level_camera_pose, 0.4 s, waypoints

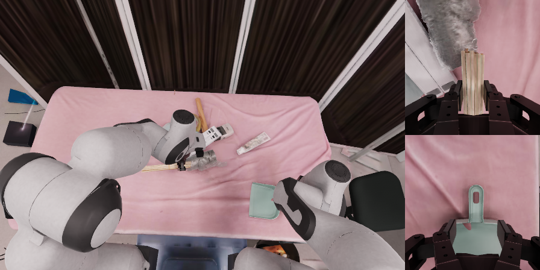R 374 950 217, 0 100 -1, -19 -1 -98, 51. L -78 985 369, -10 99 -12, 17 -10 -98, 24. Camera 1077, 2 89 46, 100 -2 0
R594737304500600499481499402051 L480746342490599488517490402024

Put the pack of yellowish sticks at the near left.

R594737304500600500481500402051 L443747319497597477506477403000
